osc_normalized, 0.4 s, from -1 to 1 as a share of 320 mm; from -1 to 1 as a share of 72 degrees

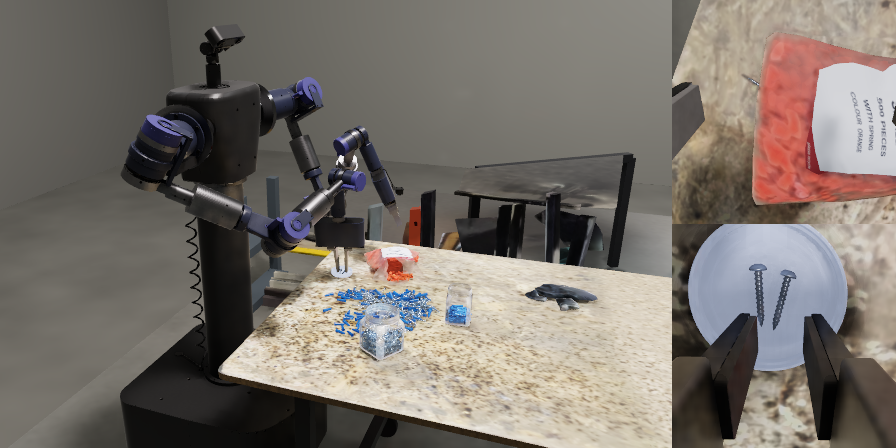R 306 121 27, 5 7 -100, 99 14 6, 20. L 434 309 154, 38 14 -91, 35 -94 0, 86. Camera 937 -1677 874, -32 88 -34, 94 34 0

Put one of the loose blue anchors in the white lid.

[0.007, 0.000, 0.041, 0.000, 0.000, 0.000, 0.54, 0.000, 0.000, 0.000, 0.000, 0.000, 0.000, -0.92]
